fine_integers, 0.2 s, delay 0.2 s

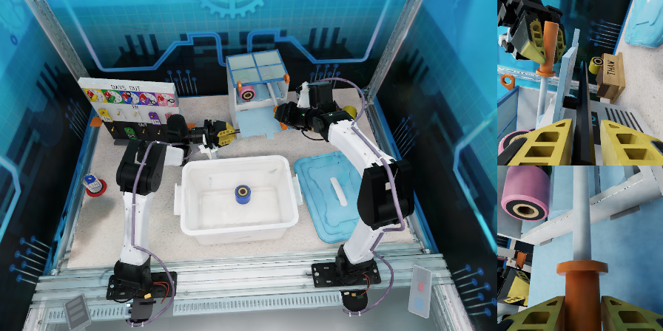R 460 -138 213, 60 56 -56, 12 -76 -64, 21. L 451 23 145, 2 -100 3, -20 -4 -98, 18. Camera -183 2 945, 53 -3 -85, -5 -100 0
46033,-13824,21263,-22966,1432,-8354,2082,45080,2275,14479,2293,-20841,21576,1774

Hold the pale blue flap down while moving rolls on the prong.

42620,-14373,21632,-22903,1539,-8355,1,45074,2277,14479,2305,-20838,21577,1664
